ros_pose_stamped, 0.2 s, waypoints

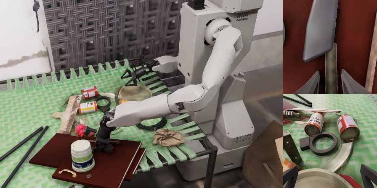R 437 -252 128, 93 -1 -38, -1 -100 2, 89. L 740 247 73, 31 -13 -94, -37 -93 1, 32. Camera 980 1557 1314, -28 -77 -56, -94 34 0
right_pose: {position: {x: 0.4368, y: -0.2524, z: 0.1281}, orientation: {x: 0.829, y: 0.001, z: 0.559, w: 0.008}}
right_gripper: {position: 0.0894}
left_pose: {position: {x: 0.7396, y: 0.2472, z: 0.0732}, orientation: {x: 0.968, y: -0.184, z: 0.168, w: 0.036}}
left_gripper: {position: 0.0323}

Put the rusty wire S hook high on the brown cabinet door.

left_pose: {position: {x: 0.7384, y: 0.2495, z: 0.0731}, orientation: {x: 0.969, y: -0.184, z: 0.163, w: 0.034}}
left_gripper: {position: 0.0337}
